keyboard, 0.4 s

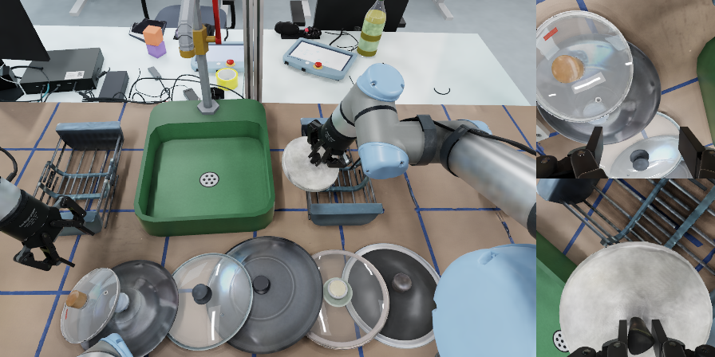R 141 662 587, -23 94 25, 62 34 -70, 23. L -372 670 333, 37 93 2, 32 -15 93, 65. Camera 869, 2 79 62, 100 -3 0

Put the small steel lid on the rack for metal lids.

R> d37 f38 w13 k6 l6 x23 L> a34 f40 s36 i5 e11 l3
